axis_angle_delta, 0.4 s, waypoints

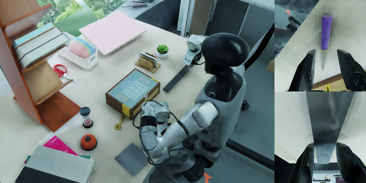R 252 -397 20, -4 -40 -91, 100 -4 -2, 33. L 154 145 51, 7 -8 -99, 71 71 0, 33. Camera -129 679 1012, 38 -52 -76, -81 -59 0

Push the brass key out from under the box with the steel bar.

right position: 0.1 0.0 0.0; rotation: 0.51 -0.74 -0.44 0.3; gripper: 0.0
left position: -0.1 0.0 -0.2; rotation: 0.51 -0.03 -0.86 1.7; gripper: 3.2
